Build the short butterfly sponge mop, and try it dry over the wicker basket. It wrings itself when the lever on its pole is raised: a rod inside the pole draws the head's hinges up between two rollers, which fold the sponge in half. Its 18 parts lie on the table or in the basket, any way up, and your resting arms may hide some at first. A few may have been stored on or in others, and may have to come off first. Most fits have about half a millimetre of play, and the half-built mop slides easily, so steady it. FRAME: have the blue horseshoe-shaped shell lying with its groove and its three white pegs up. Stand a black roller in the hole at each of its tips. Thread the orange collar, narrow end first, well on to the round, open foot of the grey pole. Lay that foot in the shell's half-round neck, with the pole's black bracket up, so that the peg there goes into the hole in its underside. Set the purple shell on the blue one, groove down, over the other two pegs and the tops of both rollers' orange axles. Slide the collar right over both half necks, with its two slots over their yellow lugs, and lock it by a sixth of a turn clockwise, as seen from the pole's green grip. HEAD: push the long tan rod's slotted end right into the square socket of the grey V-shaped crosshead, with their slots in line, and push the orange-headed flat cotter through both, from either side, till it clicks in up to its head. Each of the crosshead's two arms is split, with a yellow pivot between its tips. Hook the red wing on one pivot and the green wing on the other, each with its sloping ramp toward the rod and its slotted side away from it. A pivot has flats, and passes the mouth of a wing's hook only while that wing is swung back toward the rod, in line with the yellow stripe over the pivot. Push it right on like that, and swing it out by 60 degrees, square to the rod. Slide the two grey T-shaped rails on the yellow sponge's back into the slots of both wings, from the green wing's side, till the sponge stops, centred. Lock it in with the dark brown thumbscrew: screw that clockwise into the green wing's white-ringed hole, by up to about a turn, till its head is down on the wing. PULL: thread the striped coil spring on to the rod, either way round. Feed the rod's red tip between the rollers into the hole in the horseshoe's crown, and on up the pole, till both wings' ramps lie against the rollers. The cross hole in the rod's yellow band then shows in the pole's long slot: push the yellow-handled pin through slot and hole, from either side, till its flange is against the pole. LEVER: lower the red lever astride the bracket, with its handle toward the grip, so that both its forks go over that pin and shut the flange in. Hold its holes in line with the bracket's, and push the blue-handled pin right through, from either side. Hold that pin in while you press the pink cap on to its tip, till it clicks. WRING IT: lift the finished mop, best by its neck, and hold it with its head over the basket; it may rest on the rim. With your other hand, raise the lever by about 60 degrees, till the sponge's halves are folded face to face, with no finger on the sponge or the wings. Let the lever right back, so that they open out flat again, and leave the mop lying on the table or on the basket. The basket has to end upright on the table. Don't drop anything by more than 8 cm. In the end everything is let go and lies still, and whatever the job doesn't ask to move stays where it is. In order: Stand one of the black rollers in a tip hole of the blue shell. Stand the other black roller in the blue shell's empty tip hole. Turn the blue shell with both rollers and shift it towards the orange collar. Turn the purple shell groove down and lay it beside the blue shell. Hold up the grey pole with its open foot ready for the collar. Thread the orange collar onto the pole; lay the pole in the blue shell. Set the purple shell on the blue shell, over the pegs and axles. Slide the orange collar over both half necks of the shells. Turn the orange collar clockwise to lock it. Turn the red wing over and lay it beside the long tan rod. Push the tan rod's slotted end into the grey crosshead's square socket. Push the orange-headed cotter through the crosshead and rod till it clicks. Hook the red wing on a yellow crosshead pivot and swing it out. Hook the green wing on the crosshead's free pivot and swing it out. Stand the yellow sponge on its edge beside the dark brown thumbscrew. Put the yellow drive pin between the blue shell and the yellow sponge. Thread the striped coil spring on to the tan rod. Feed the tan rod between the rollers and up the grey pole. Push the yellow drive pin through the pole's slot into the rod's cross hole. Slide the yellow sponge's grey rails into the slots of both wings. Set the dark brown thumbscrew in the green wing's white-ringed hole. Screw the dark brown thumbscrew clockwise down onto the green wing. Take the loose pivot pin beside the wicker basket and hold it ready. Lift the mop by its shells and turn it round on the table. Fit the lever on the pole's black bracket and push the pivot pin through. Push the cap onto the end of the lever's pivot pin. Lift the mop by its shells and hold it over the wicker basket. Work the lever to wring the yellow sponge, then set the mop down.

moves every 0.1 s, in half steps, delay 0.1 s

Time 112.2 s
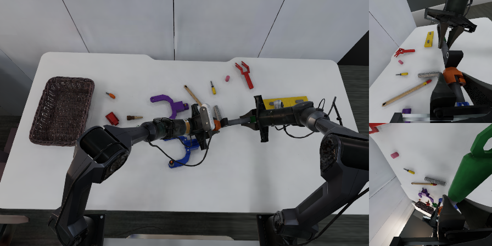C566 R558704341439575527516545412022 L534703336580552528522518404042

hold
hold
hold
hold
L500500500502502500523
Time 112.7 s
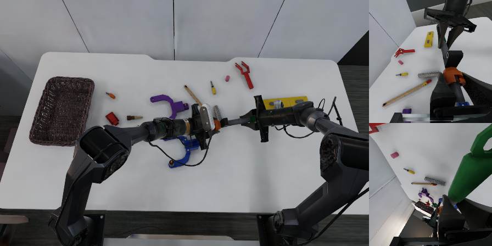C566 R558704341439575527517545412022 L534703335580553528521519404042

L500500500502500500523
L500500500502500500519
hold
hold
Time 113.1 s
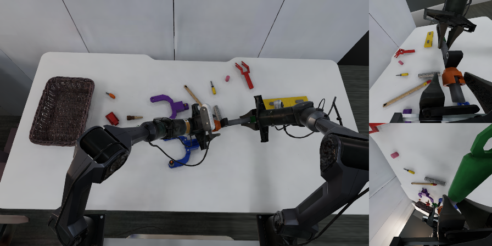C566 R558704341439575527517545412022 L534703336580552528521519404063

hold
hold
hold
hold
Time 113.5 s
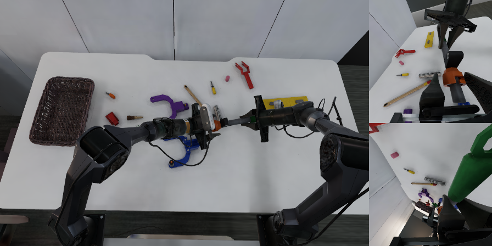C566 R558704341439575527517545412022 L534703336580552529522520404063

hold
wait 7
L482490494
L462478487
L456452480497494503500
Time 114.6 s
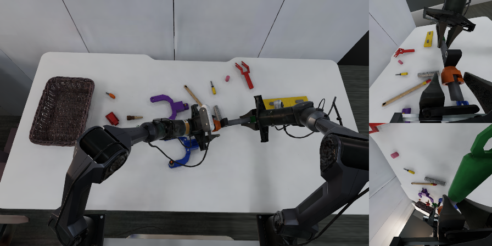C566 R558704341439575527517545412022 L533704334580553528521518404063

L458424480495488505500
L467434467480460509500
L475458453466436513500
L478488440479444530500
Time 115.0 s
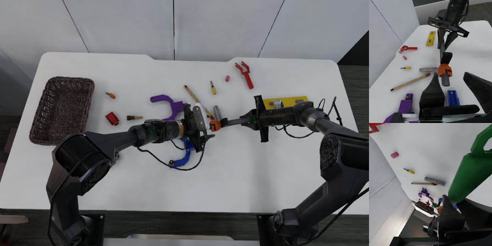C566 R558704341439575527517545412022 L527694330575557534532513406063

L473502437493462545500
L470526442476452543500
L470544446454434537500
L479572466460444521500
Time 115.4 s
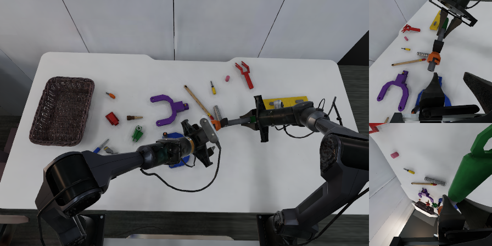C566 R558704341439575527517545412022 L524696318550575543554512416063

L487604481474464511500
L491580496491484504500
L494540501
L501506504
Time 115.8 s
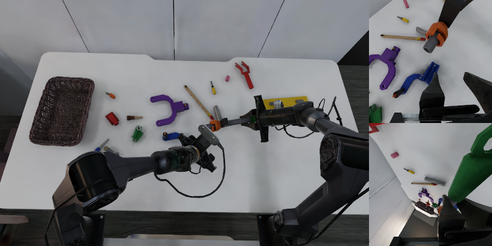C566 R558704341439575527517545412022 L522710315535585540570504429063

L505496505
L503496503
L501496504
L501496504
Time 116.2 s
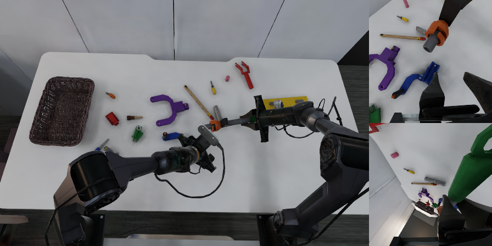C566 R558704341439575527517545412022 L522710315536584540570504429063

hold
hold
L471490501500496500500
L442482500498492500500
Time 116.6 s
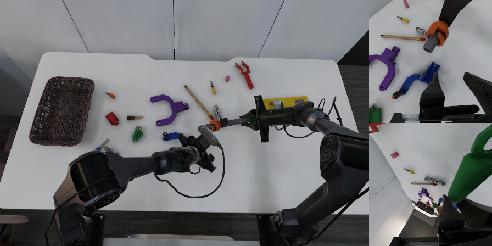C566 R558704341439575527517545412022 L521710315535584540570505428063

L420476502496488501500
L439478505498490500500
L439478503496490499500
L430476500496490499500
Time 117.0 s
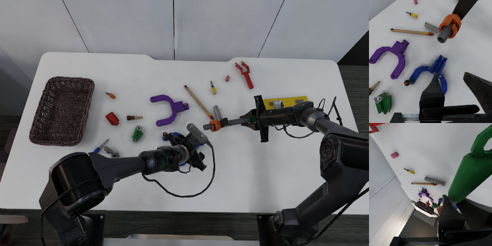C566 R558704341439575527517545412022 L512707315533585541573505432063

L417474497494488500500
L438482501496490499500
L438480501496490501500
L428478500496490501500
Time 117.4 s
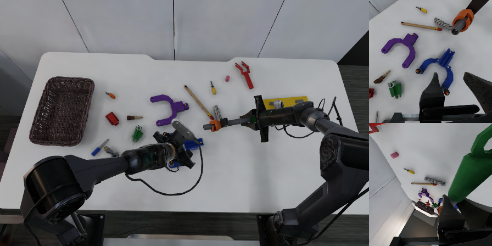C566 R558704341439575527517545412022 L501703315531586541576503436063

L415474497496488501500
L434484499496490501500
L433486497494490501500
L425482497494488501500
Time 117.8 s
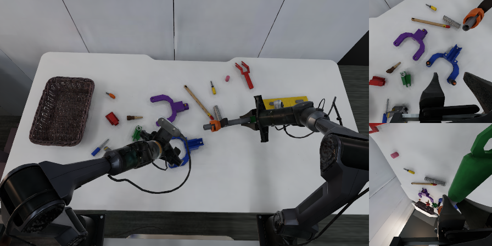C566 R558704341439575527517545412022 L491700316529586541580502440063

L412478496494488501500
L435484496494490501500
L434484494495490503500
L428482494494490501500
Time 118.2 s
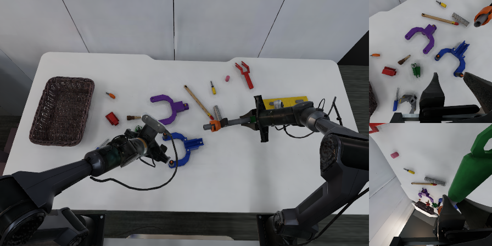C566 R558704341439575527517545412022 L480696316526587541583501444063

L414478493494488501500
L436486492494492501500
L438486491494492501500
L430484491494490501500
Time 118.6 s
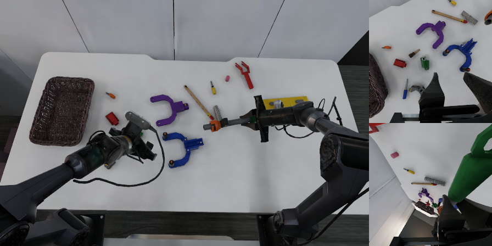C566 R558704341439575527517545412022 L468693316523588541586501449063

L421482491494488501500
L440486491494492500500
L450488490494494500500
L456490491496494499500
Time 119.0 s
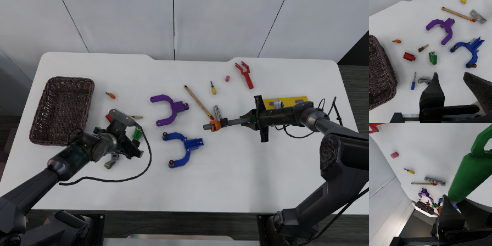C566 R558704341439575527517545412022 L458689316520589541589501454063

L458490490496494499500
L465492491496496499500
L471494491496496499500
L477494491
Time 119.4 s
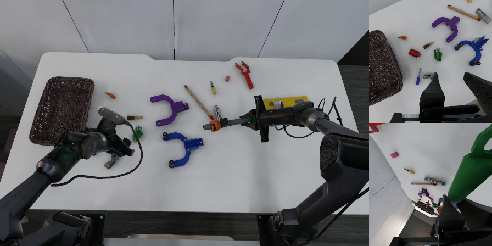C566 R558704341439575527517545412022 L451688316519590540590501457063

L482494494
L484492494498498499500
L484492496
L484492496500496498500
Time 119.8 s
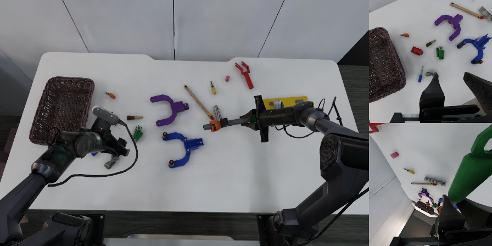C566 R558704341439575527517545412022 L447687315518590539591500458063

L491492498
L498492499
L500494498
L500494498
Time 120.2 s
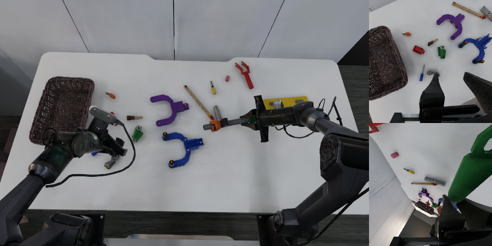C566 R558704341439575527517545412022 L446687315517590539591501459063

L501496498
L501496498
L501496498
hold
hold
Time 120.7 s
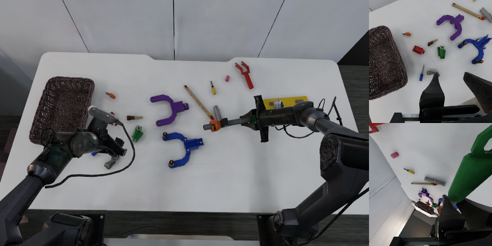C566 R558704341439575527517545412022 L446686315518590539591500459063

hold
R487532472482498492490
R471564445461494483490
R474578449465496484490
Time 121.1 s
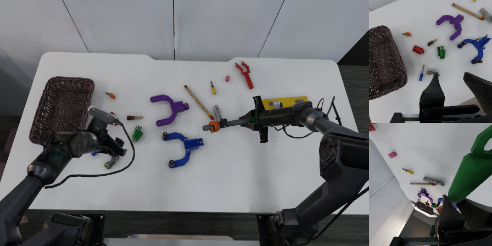C566 R557706339440577522518540410022 L446686315518590539591500459063

R488574468479498489490
R498544492495500495490
R502520501
R501506504
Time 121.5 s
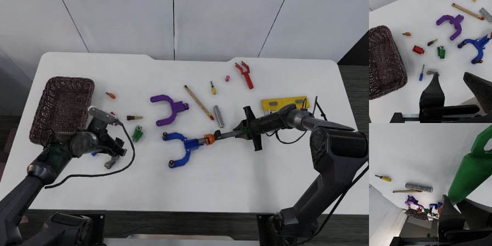C566 R554716333445583510522526406022 L446686315518590539591500459063

R501502504
hold
hold
hold
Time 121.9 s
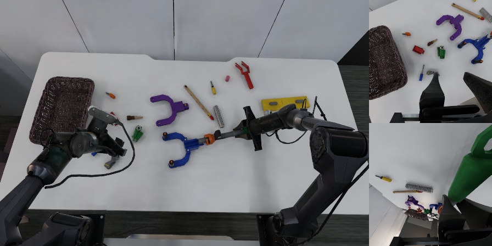C566 R554716333445583510522527406022 L446686315518590539591500459063

hold
hold
hold
hold
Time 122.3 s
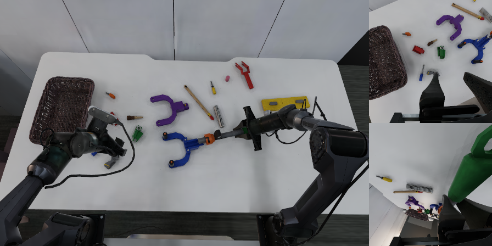C566 R554716333445583511522527406022 L446686315518590539591500459063

R499506502
R497510505
R498512507
R500506506
R500500508
R500498508
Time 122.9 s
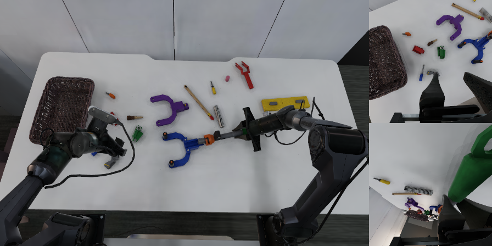C566 R554718333445583510521526406022 L446686315518590539591500459063

R498496509
R498496509
R498496509
R500496506
R499498504
hold
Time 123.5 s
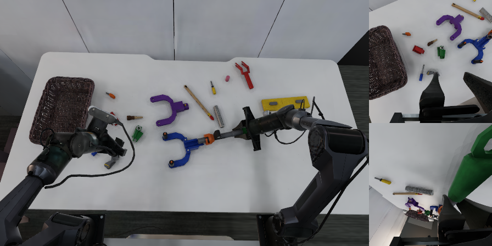C566 R554718334445583511522527406022 L446686315518590539591500459063

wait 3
R500502500
R498504500
R498504500
R500506500
R500508500
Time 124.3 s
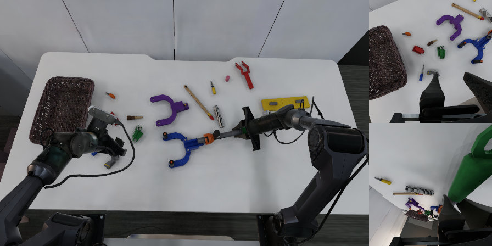C566 R554719334445583511522527406022 L446686315518590539591500459063

R500508500
R502510500
R501510498
R501512498
